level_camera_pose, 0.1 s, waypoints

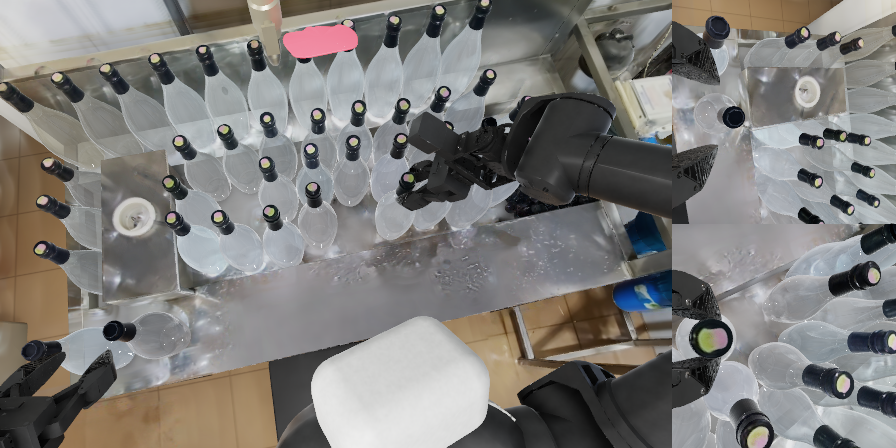R 134 778 306, -46 88 12, 31 3 95, 32. L -349 606 -7, -2 83 56, 100 -1 4, 60. Camera 944, 0 96 29, 100 0 0
R533694327454588512531503595032 L413652248498583556600499504060

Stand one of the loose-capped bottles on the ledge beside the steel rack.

R533690326453587515531500595000
